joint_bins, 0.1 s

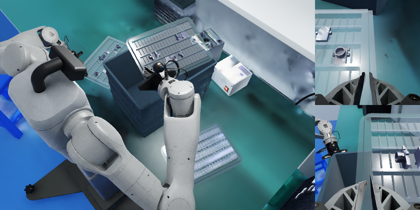R joints -65 -26 72 -129 60 42 43, 326 -23 354, 15 90 -40, 98 -19 -5, 9. L joints 142 -35 -121 -96 -19 -11 -70, 225 350 49, 24 -67 -71, -94 -34 -1, 10. Camera -59 -522 1135, 35 38 -86, 75 -67 0

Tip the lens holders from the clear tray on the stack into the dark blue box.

125 126 128 128 136 129 130 0 128 128 128 128 128 128 128 0
